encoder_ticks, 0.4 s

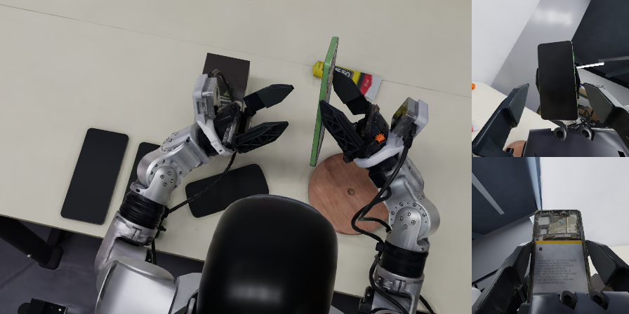R joints -29 -9 -9 -13 67 37 37, 314 -26 274, 38 72 58, 87 -7 -48, 76. L joints -23 23 -3 -8 -73 23 -46, 297 32 237, 32 -76 56, -89 -4 45, 82. Camera -68 12 955, 36 9 -93, 23 -97 0
1716,1947,1945,1904,2811,2471,2465,76,1788,2308,2009,1953,1216,2309,1528,82

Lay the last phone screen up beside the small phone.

1662,1981,1973,2018,2773,2399,2600,35,1761,2273,1992,1969,1242,2278,1515,83
